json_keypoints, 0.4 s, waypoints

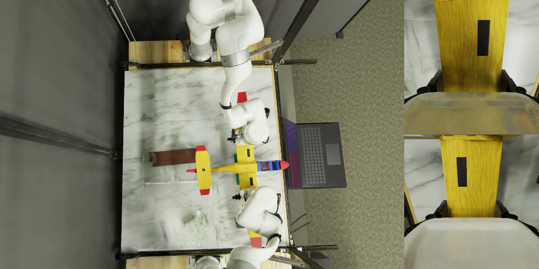R -181 -37 133, 0 -5 -100, 100 4 0, 76. L -190 208 126, 0 3 -100, -100 -3 0, 76. Camera 16 134 1284, -1 -17 -98, -100 3 0
{"right": {"points": [-181.3, -31.4, 252.5, -228.7, -38.9, 132.5, -132.9, -35.3, 132.8]}, "left": {"points": [-189.7, 203.4, 246.2, -237.7, 205.9, 126.2, -141.9, 209.2, 126.3]}}

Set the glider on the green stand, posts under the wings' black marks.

{"right": {"points": [-182.1, -31.5, 250.7, -209.5, -38.0, 130.8, -154.1, -35.8, 130.9]}, "left": {"points": [-190.6, 203.9, 242.6, -218.0, 207.1, 122.7, -163.2, 208.9, 122.7]}}
